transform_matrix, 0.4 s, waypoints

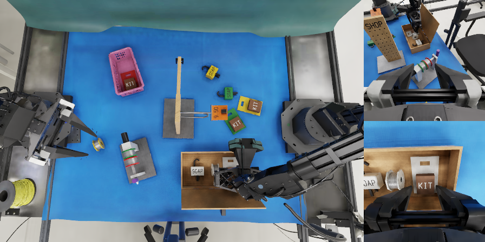R -168 -190 39, 11 1 -99, 2 -100 -1, 48. L -94 213 248, -31 -84 -44, -94 35 1, 43. Camera -132 -15 771, 19 0 -98, 2 -100 1
right matrix: 0.994 0.019 0.109 -0.168 0.018 -1.000 0.009 -0.190 0.109 -0.007 -0.994 0.039; gripper: 0.048
left matrix: -0.146 -0.938 -0.315 -0.094 -0.412 0.347 -0.843 0.213 0.900 0.007 -0.437 0.248; gripper: 0.043

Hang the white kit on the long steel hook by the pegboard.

right matrix: 0.994 0.017 0.108 -0.166 0.017 -1.000 0.008 -0.194 0.109 -0.007 -0.994 0.035
left matrix: -0.147 -0.938 -0.313 -0.094 -0.413 0.346 -0.843 0.213 0.899 0.006 -0.438 0.248
